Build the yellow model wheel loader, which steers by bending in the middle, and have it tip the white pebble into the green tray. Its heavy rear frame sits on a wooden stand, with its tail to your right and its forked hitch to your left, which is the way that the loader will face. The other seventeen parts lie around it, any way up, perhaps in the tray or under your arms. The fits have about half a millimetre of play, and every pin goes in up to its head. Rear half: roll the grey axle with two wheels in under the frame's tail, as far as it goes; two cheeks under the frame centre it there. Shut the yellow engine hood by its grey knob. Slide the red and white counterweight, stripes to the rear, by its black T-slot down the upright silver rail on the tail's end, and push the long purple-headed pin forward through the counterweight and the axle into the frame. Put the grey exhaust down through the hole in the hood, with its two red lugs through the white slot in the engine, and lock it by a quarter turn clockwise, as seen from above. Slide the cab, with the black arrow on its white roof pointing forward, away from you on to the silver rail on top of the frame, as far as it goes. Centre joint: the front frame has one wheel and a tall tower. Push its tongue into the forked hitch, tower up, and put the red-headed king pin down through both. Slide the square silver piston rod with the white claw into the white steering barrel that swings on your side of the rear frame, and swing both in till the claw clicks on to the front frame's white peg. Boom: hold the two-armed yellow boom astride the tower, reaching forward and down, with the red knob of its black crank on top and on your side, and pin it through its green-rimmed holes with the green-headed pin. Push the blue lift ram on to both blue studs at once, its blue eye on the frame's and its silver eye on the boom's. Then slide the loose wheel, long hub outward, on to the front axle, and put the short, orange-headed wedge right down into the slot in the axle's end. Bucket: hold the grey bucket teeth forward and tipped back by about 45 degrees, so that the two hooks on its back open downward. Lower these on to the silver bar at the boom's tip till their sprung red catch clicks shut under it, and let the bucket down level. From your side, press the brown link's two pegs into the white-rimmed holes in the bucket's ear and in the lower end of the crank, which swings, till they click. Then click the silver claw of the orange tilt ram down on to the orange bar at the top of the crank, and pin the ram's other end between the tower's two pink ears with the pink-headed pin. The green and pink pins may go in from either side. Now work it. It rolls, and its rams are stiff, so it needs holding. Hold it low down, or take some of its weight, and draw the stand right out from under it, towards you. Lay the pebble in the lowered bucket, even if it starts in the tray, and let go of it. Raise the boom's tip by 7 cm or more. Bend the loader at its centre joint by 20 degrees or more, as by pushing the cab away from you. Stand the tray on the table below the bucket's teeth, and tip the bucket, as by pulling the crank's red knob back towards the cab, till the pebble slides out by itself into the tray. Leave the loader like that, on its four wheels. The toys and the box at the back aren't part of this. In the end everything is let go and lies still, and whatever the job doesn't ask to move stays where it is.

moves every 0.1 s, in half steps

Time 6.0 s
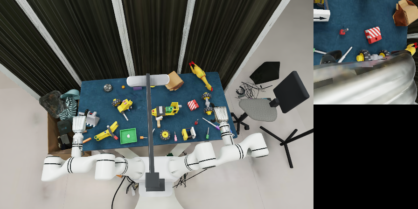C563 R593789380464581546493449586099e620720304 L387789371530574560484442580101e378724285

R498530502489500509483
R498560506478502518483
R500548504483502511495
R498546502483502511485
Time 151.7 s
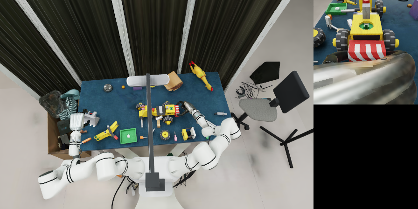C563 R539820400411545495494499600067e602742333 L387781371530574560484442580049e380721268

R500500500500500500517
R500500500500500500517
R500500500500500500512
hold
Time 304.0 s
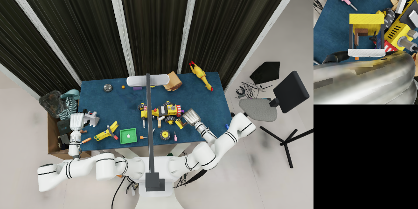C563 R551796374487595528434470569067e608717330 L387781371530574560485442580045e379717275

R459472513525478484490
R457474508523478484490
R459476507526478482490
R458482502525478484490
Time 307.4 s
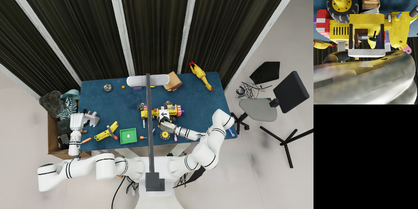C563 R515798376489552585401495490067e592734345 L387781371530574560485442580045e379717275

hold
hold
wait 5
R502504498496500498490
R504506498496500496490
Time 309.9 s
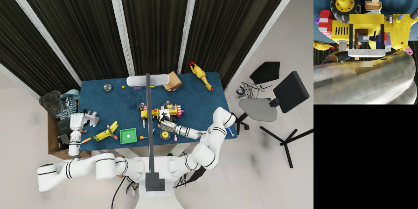C563 R515797377490556582401497490067e592729346 L387781371530574560485442580045e379717275

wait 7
R498498502
R498498504
R498498504
R498500504
R498500506
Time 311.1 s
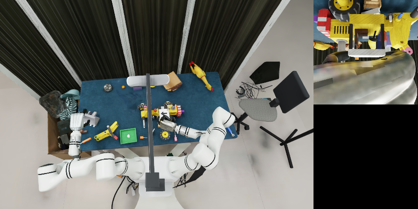C563 R515797378490555583401497490067e591729346 L387781371530574560485442580045e379717275

R498500506
R500500506
R500500506
R500500506
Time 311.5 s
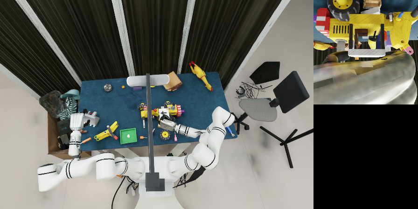C563 R515797379490556582401497490067e591729346 L387781371530574560485442580045e379717275

R500500506
R500500500
R500500500
hold
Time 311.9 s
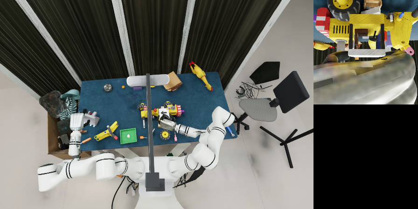C563 R515798379490556583401497490067e591729346 L387781371530574560485442580045e379717275

hold
R500498502
R502498504
R500500500
hold
R502500498
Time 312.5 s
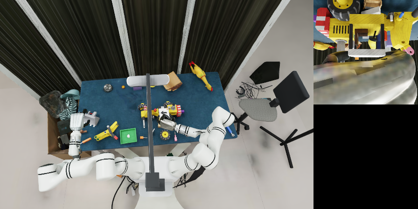C563 R515798379490556583401497490067e591729346 L387781371530574560485442580045e379717275

hold
hold
R504498498
R504498498
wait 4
R500500502
hold
R500500504
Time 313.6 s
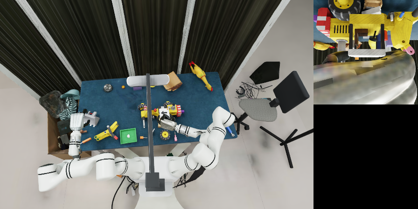C563 R515797379490556582401497490067e591729346 L387781371530574560485442580045e379717275

R500500506
R499500508
R499500510
R499500510
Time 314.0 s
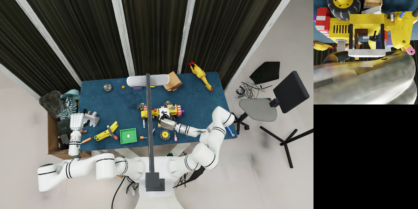C563 R515798380490556582401497490067e591729346 L387781371530574560485442580045e379717275

R499500510
R499500510
R499500512
R499500512
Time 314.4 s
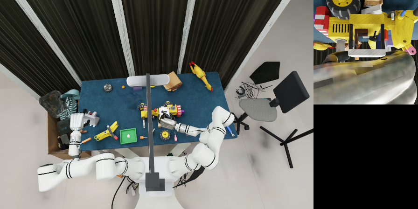C563 R515798381490556582401497490067e590728347 L387781371530574560485442580045e379717275

R499498512
R500500500
R500500500
hold
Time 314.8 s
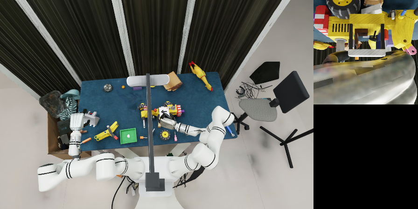C563 R515798381490555583401497490067e590728347 L387781371530574560485442580045e379717275

hold
hold
R500500504
R497500508500498502490
R497500512500498500490
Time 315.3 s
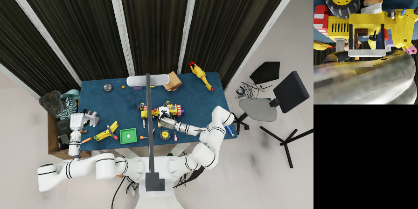C563 R515797382489556582401496489067e590728347 L387781371530574560485442580045e379717275

R500500500
R500500500
hold
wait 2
R502502500502498504490
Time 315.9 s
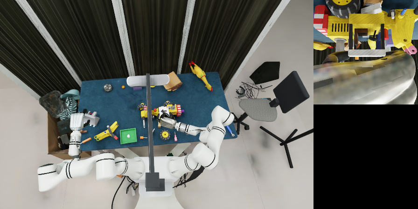C563 R515797382489556582401496489067e590728347 L387781371530574560485442580045e379717275

R506502499503498506490
R504502496
hold
hold
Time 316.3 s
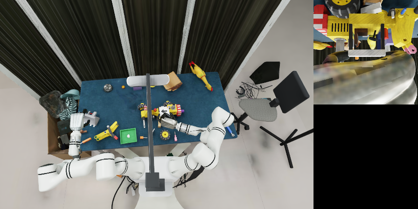C563 R515798382487554583401495488067e590730346 L387781371530574560485442580045e379717275

hold
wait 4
R498500500
R496500502498500496490
R496500500498500496519
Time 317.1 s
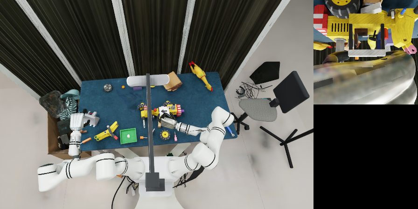C563 R515797382488555583401495489067e590729347 L387781371530574560485442580045e379717275

R498500500498500498519
R498500500500500500513
R500500502502500498505
hold
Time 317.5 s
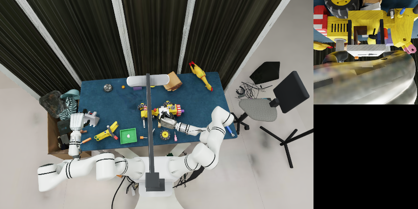C563 R515797382488555583401495489073e590729347 L387781371530574560485442580045e379717275

hold
hold
R503502482
R505502462
R506516456498500500490
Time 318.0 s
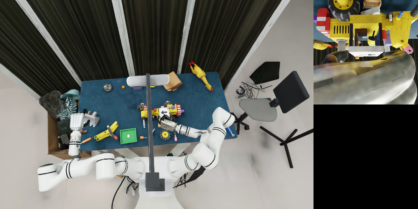C563 R515798377488554583401496489073e591731346 L387781371530574560485442580045e379717275

R503526462498500500490
R500538476498500500478
R499546490498500500480
R500550496500500500475
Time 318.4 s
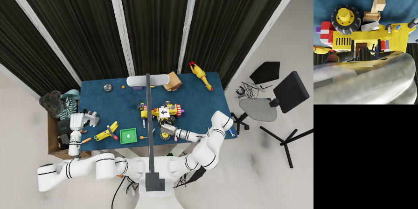C563 R515806374489555583401495489042e591738344 L387781371530574560485442580045e379717275

R498548496500498500481
R498530496500498500495
R498524496500500500483
R500528496500500500482
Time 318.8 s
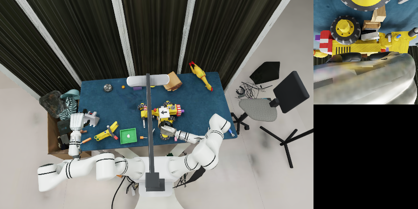C563 R515812373488555583401495489012e590744342 L387781371530574560485442580045e379717275

R500530496
R500518498
R498510504500500500493
R499506510500500500493
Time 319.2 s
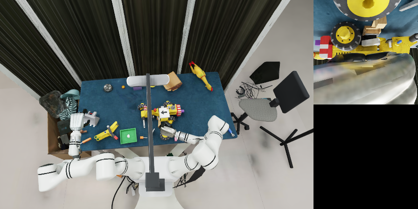C563 R515816374488555582401495489000e589747341 L387781371530574560485442580045e379717275

R499506514
R497504516
R497504514
R497504512
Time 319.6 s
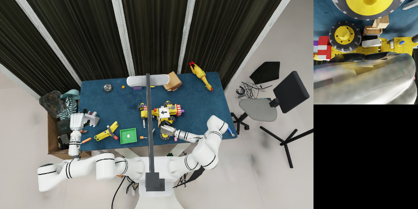C563 R515817376488555582401495489000e588748342 L387781371530574560485442580045e379717275

R498502506
hold
hold
hold
R498498506
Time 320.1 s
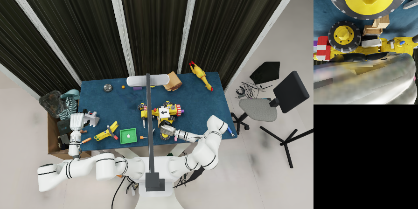C563 R515817377488555582401495489000e587748342 L387781371530574560485442580045e379717275

R497498508
R499498512
R501500514
R502500518
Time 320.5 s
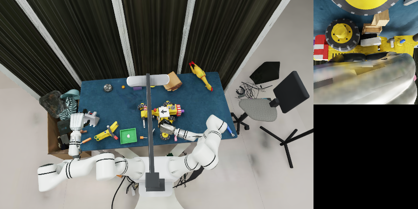C563 R514817379488555582401495489000e587748343 L387781371530574560485442580045e379717275

R501500516
R501500514
R501500514
R501500514
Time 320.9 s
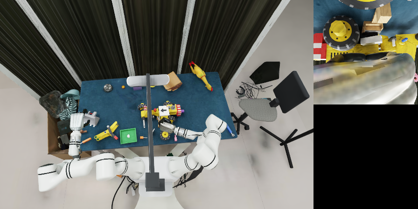C563 R514817382488555582401495489000e586747343 L387781371530574560485442580045e379717275

R501500514
R501502514
R501502516
R501500514
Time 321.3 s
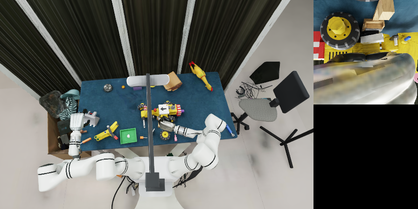C563 R514817384488555582401495489000e585747344 L387781371530574560485442580045e379717275

R499500512
R499502514
R501502514
R501502512
